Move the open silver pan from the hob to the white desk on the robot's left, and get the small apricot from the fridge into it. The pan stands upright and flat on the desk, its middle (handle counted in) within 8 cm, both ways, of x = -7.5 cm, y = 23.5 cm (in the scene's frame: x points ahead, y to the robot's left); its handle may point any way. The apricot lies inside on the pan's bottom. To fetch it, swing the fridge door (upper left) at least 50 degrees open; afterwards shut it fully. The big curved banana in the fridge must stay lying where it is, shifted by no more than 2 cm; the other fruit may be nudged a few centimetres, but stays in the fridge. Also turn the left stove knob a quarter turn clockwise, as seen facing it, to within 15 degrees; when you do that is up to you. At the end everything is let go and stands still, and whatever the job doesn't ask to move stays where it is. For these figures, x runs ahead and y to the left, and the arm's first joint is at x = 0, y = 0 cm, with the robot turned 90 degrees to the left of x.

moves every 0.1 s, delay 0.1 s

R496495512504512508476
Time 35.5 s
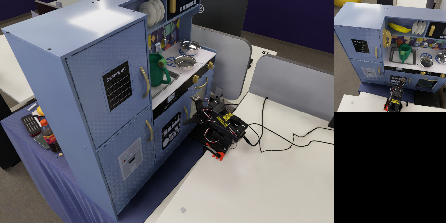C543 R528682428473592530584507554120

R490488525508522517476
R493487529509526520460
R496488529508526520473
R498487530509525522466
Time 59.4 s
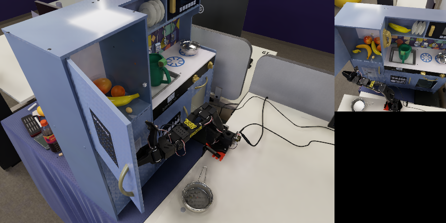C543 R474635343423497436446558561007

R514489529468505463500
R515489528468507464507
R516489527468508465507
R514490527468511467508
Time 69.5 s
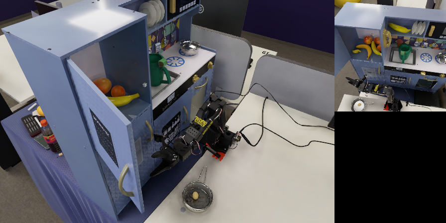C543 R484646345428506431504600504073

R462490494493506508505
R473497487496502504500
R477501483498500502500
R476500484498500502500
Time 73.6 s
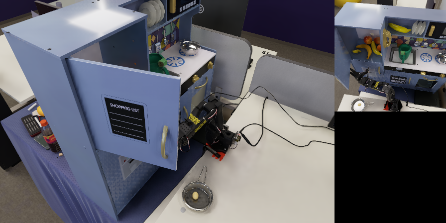C543 R476637354420486441488599492079

R500485526496507505500
R500484526496507506500
R499501519498505503500
R499517512499503500500
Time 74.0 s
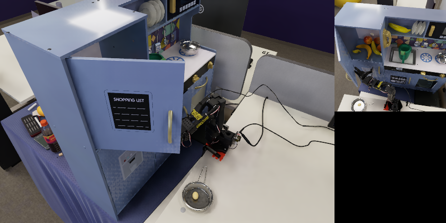C543 R477637362416485448487599492079

R513520511508502499488
R527517511518501499488
R538507514524500502473
R543504516526499502479
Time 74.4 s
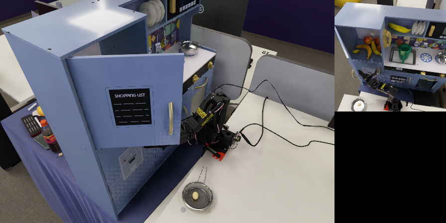C543 R484642369414492449485599509066

R545502517526497503468
R547501518528495505478
R531499512518496504487
R516498506508498503500
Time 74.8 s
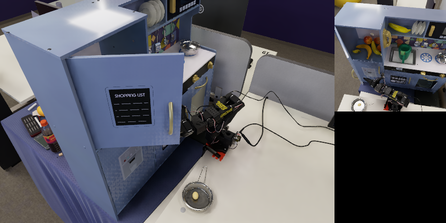C543 R499644375416509447483589542032

R505498501
hold
hold
hold
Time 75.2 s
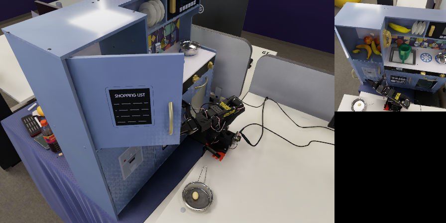C543 R501643376416510446481587545030

hold
hold
hold
hold
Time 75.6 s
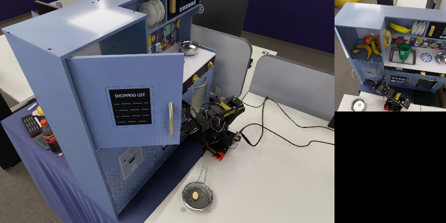C543 R502643376416509446481587545030

hold
R509494501518496513481
R519489502535492525481
R524485494533487528483
R525484485529482527492
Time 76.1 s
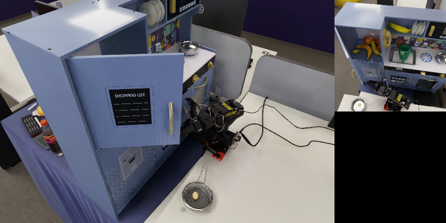C543 R507642376419512442459559569012

R528487479525478525500
R531488475522476525500
R514490469513482520496
R497493465505490514500
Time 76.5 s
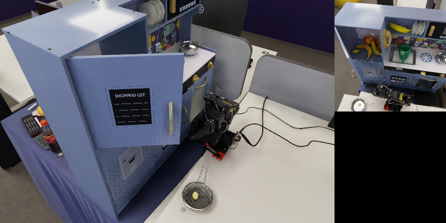C543 R519636366438506422422510562002

R481498472501499507500
R471498480497506503500
R469499509498514501500
R468500536500522500500
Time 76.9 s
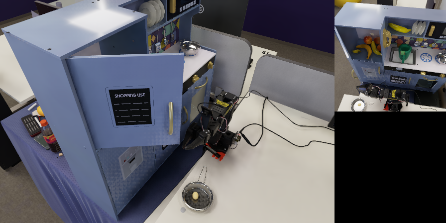C543 R512635356440501420420501560000

R472498545499524500500
R467500552499529500500
R474500547500525500500
R477499545500525500500
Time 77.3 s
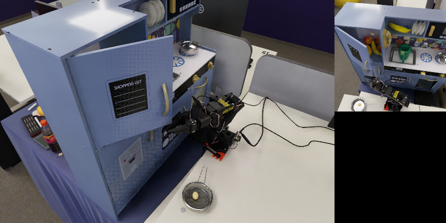C543 R500634374416501446446501584000

R476500541499523500500
R475500538499521500500
R475499531499517500500
R475499526500514500500
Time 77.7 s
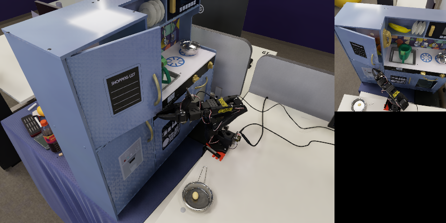C543 R490635390403501474474501597000

R478499522500511500500
R481500519499509500500
R484500514499507501500
R487500512499506500500
